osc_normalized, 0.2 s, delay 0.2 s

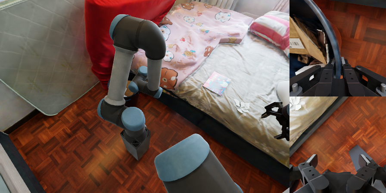R 333 -250 718, 0 0 -100, -68 -74 0, 85. L 311 517 302, -4 18 -98, 22 -96 -18, 9. Camera -194 10 1275, 43 37 -83, 66 -75 1

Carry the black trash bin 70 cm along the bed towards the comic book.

[0.000, 0.000, 0.000, 0.000, 0.000, 0.000, -1.00, 0.014, -0.290, 0.000, 0.000, 0.000, 0.098, 1.00]
